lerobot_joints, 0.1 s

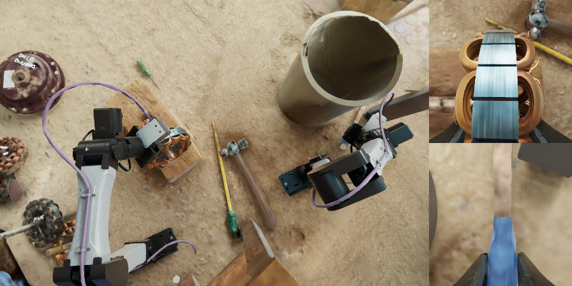R joints -87 66 25 -27 -18 -25, 64 -528 45, 33 -33 -89, -83 -55 -11, 23. L joints -21 94 84 -68 32 51, 281 107 208, -2 -55 -83, -96 -21 16, 33. Camera 109 8 953, 14 -7 -99, -42 -91 0
{"right_j1.pos": -87.1, "right_j2.pos": 66.3, "right_j3.pos": 24.6, "right_j4.pos": -27.1, "right_j5.pos": -18.0, "right_j6.pos": -25.5, "right_grip.pos": 26, "left_j1.pos": -21.0, "left_j2.pos": 93.8, "left_j3.pos": 83.6, "left_j4.pos": -67.7, "left_j5.pos": 31.6, "left_j6.pos": 50.5, "left_grip.pos": 36}

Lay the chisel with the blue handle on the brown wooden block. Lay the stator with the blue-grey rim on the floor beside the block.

{"right_j1.pos": -89.5, "right_j2.pos": 54.7, "right_j3.pos": 35.9, "right_j4.pos": -47.9, "right_j5.pos": -20.1, "right_j6.pos": -28.3, "right_grip.pos": 0, "left_j1.pos": -23.1, "left_j2.pos": 88.8, "left_j3.pos": 86.8, "left_j4.pos": -70.6, "left_j5.pos": 28.3, "left_j6.pos": 49.5, "left_grip.pos": 0}
